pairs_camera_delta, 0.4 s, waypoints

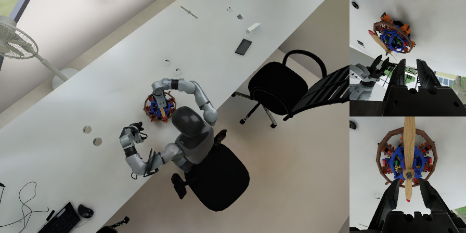R -101 -107 1139, -2 33 94, -95 28 -12, 39. L -218 42 1074, 16 -38 91, -93 26 26, 22. Camera 1235, -1 -30 -95

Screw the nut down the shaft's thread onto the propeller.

R: position x=+124 y=+44 z=-53 rotation rx=+4.6 ry=-12.8 rz=-25.3 grip=+1 | L: position x=+0 y=+0 z=+0 rotation rx=+0.0 ry=+0.1 rz=+0.0 grip=+1
